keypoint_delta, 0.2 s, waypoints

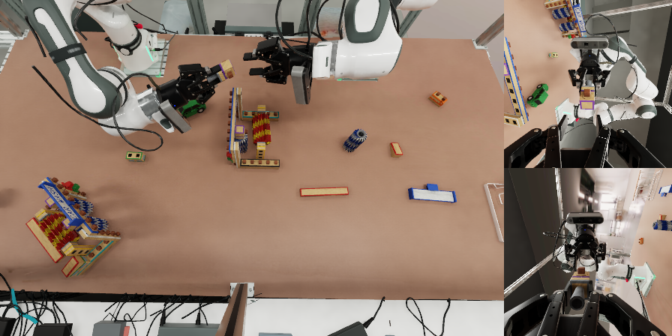R -91 537 457, 91 -20 35, 23 97 -5, 32. L -4 523 477, -94 28 19, -28 -96 5, 53. Camera 935, 0 95 32, 100 0 0

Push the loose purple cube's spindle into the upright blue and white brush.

R497497501509533498494472501 L481503487498482495493493495
